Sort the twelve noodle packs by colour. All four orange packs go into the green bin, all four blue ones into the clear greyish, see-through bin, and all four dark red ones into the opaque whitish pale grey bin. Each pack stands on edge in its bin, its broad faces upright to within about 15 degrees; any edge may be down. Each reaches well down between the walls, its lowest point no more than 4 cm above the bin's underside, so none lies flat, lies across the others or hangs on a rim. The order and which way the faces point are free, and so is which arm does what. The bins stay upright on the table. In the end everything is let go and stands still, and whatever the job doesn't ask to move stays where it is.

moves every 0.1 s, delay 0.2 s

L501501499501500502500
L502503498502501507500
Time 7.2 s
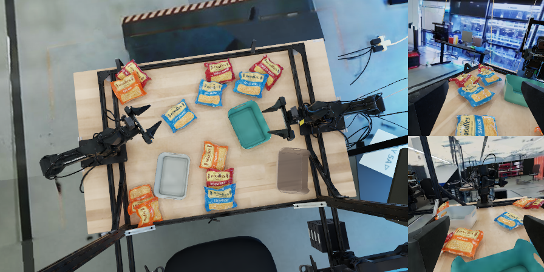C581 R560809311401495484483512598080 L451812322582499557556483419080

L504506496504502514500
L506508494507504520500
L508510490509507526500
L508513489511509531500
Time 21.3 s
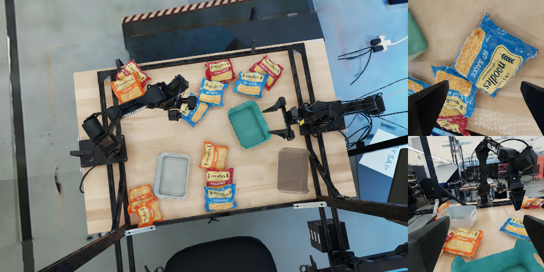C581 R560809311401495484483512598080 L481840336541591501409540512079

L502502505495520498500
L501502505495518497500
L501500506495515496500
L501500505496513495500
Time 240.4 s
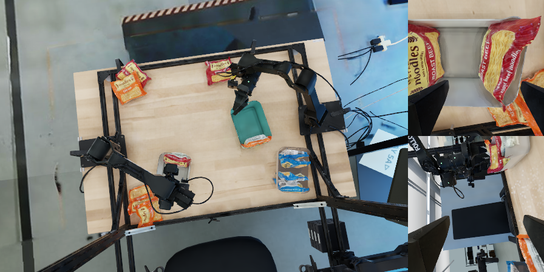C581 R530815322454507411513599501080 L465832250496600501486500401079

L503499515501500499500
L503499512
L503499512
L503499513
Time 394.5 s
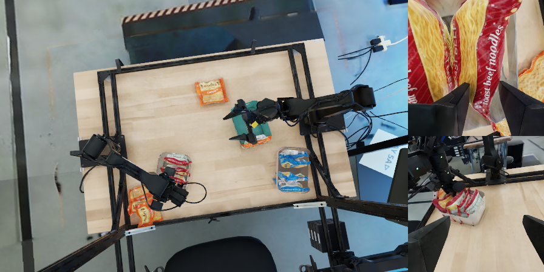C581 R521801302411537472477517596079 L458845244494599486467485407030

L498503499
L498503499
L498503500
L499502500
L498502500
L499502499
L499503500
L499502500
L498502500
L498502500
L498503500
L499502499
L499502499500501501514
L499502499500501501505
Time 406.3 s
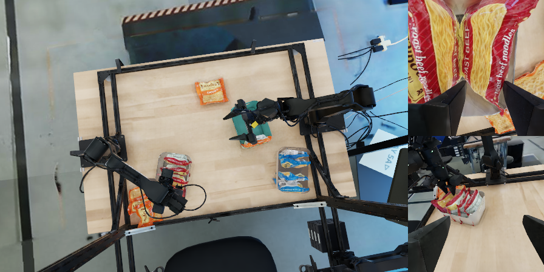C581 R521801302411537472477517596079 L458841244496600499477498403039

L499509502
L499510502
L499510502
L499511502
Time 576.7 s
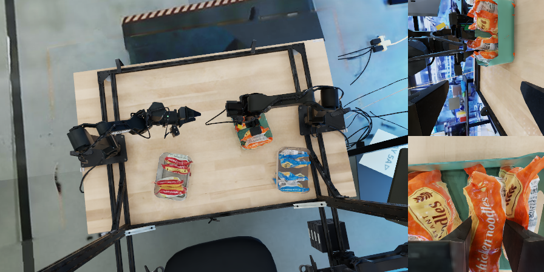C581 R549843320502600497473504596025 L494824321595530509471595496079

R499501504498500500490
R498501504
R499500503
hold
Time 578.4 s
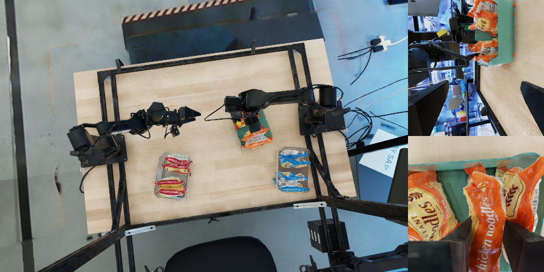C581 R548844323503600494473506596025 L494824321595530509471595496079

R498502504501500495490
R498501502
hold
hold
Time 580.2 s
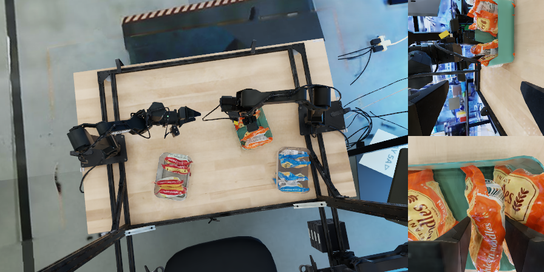C581 R547843324509599495473507596031 L494824321595530509471595496079

R499488500
R500488500
R500480498500500502506
R501474495500500503506
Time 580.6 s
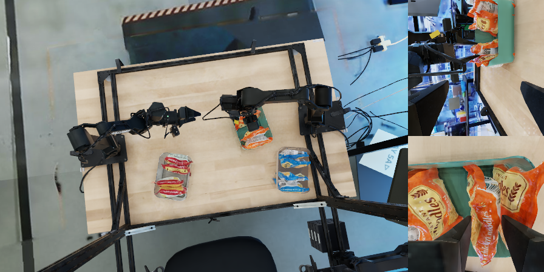C581 R547839324509599495473507596031 L494824321595530509471595496079

R502467494500501504513
R503463492500501505510
R503461491500500506540
R502462491500500506535
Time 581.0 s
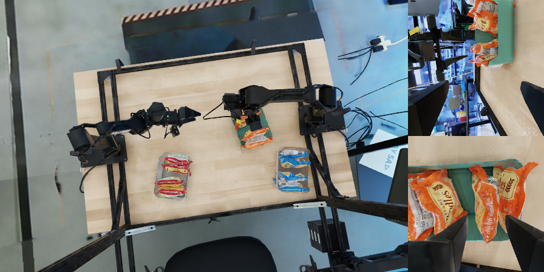C581 R548828322505600495473506596042 L494824321595530509471595496079

R501478495500500504522
R501493498500500501505
hold
hold
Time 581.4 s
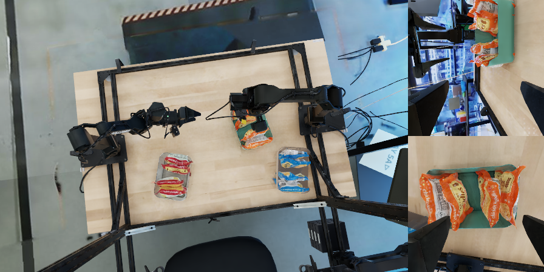C581 R548816319499600495473504596079 L494824321595530509471595496079

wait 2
R497500495499500500500
R493502481497501500500
R488505460493502498500
R486508441490504496500
R489511426489504494500
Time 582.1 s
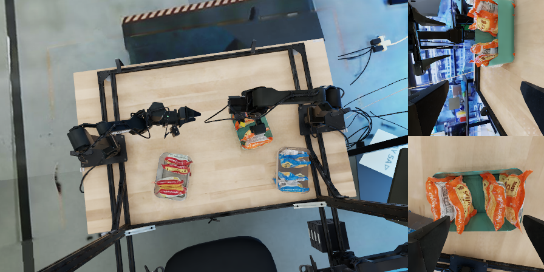C581 R547817314500600493473507596079 L494824321595530509471595496079

R495512416489504492500
R504513411489504490500
R513514412491504488500
R520513418492503487500
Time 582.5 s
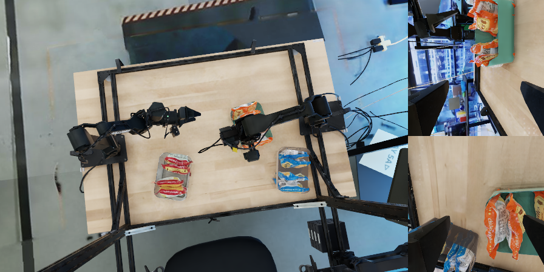C581 R544821284508597479480523595079 L494824321595530509471595496079

R524511430495503488500
R522509447497502490500
R515506468498501494500
R506502487499501497500
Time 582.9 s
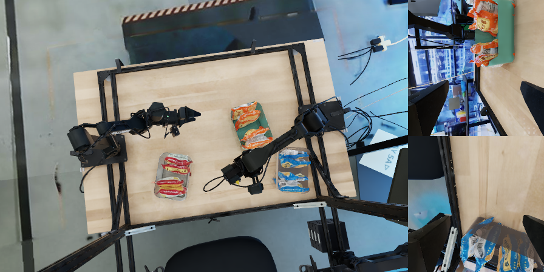C581 R552826253523593470489533594079 L494824321595530509471595496079

R500500498
hold
hold
hold
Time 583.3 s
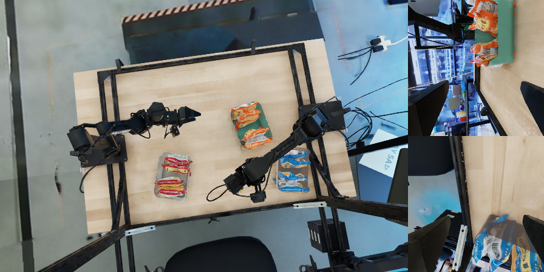C581 R554827247526591469491535593079 L494824321595530509471595496079

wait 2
R503500500
R513499499504502500500
R525497497508504500500
R535496498511507501500
R542496500513508502500
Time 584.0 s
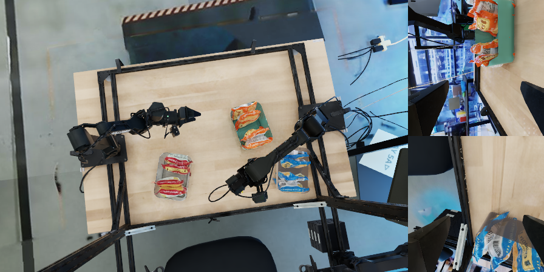C581 R558827247526592471493531595079 L494824321595530509471595496079

R546495504514510504500
R546495507514511506500
R545496511513511507500
R541497512511511508500
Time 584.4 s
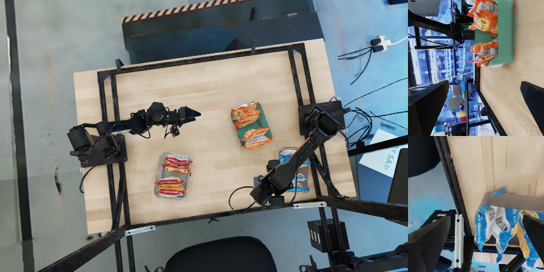C581 R575825248519597487503513599079 L494824321595530509471595496079

R535498515509510509500
R527499514506509509500
R519499511504507507500
R511499507502504504500
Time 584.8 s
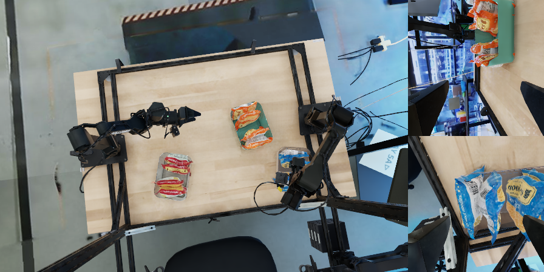C581 R590824253507600500517499599079 L494824321595530509471595496079

R504499503
hold
hold
hold
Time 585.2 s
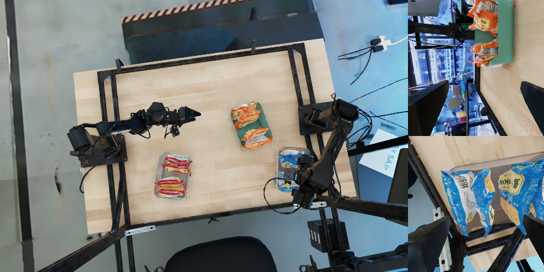C581 R594824256501600502521497598079 L494824321595530509471595496079

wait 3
R500506500500500500485
R500513500500500500485
R500516500500500500476
R500516500500500500484
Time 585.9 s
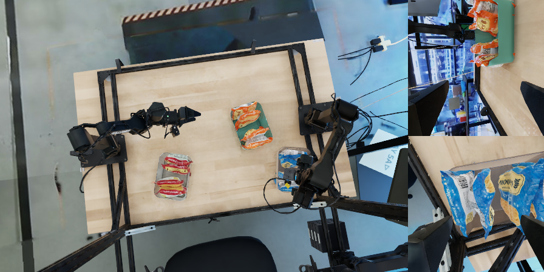C581 R594825256501600502521497598070 L494824321595530509471595496079

R500516501500500500481
R499516501500500500489
R500517500500500500494
R500518499
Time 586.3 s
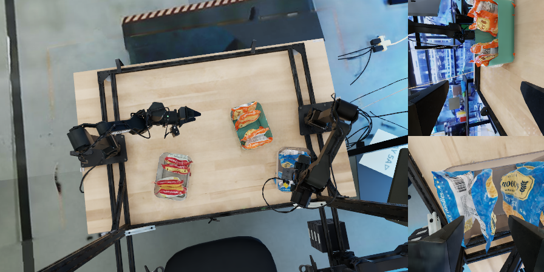C581 R594832256501600502522497598044 L494824321595530509471595496079

R500518500
R500515500
R500510500
R499508500
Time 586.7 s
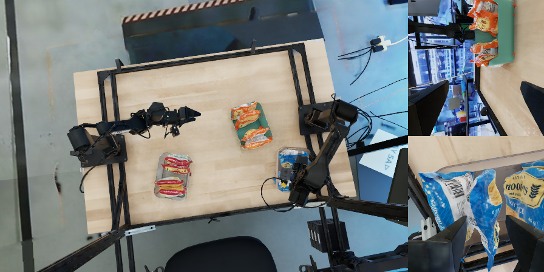C581 R594838256501600502521498598041 L494824321595530509471595496079

R500508500
R500507499
R500504500
R500504500
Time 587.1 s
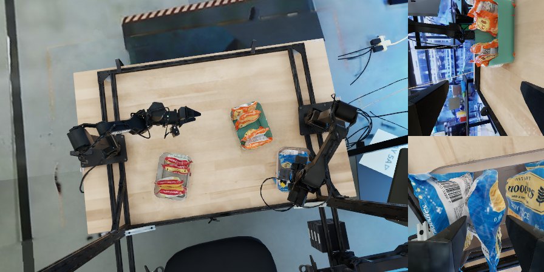C581 R594842256501600502521498598041 L494824321595530509471595496079

R500505500
R500505500
R500506501
R500504500
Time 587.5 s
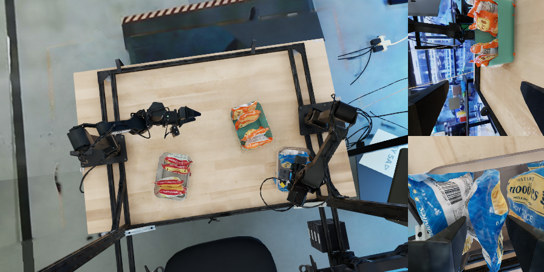C581 R594843256501600502521498598041 L494824321595530509471595496079

hold
hold
hold
hold
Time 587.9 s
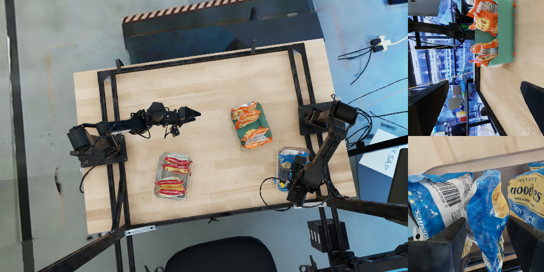C581 R594844256501600502521498598041 L494824321595530509471595496079

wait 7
R500500500500500500460
R500500500500500500460
R500500500500500500473
R500500500500500500478
R500500500500500500478
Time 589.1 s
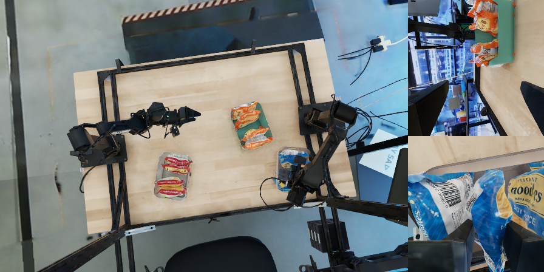C581 R594845256501600502521498598023 L494824321595530509471595496079

R500500500500500500478
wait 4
R500498501497499501490
R499496501494499501490
R500497501492498501490
R501499500492498501490
R500500500493497501490
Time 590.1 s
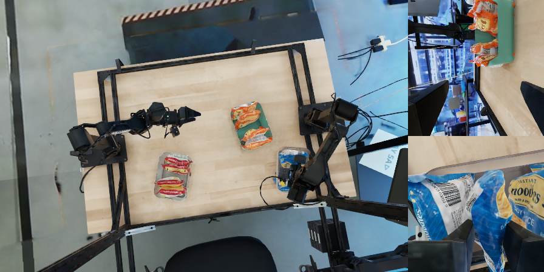C581 R594844256500600497521503598023 L494824321595530509471595496079

R500499499492497501490
R500500500493497501490
R500500499492498501490
R500500499493497501490
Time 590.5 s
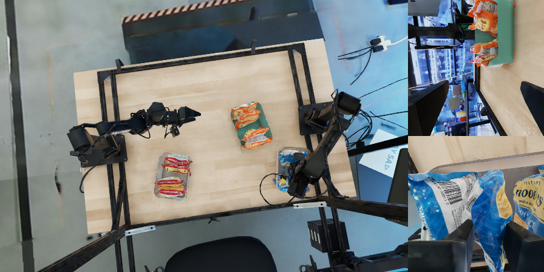C581 R594844256499599487517513598023 L494824321595530509471595496079

R500500499493497501490
R500500499495498501490
hold
hold
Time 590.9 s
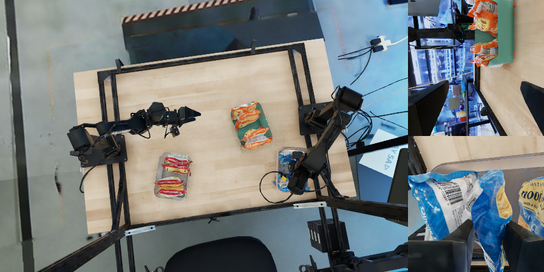C581 R594844256499598478513522597023 L494824321595530509471595496079

hold
hold
R500499499505500499490
R500499498511500499490
R500500497514500499490
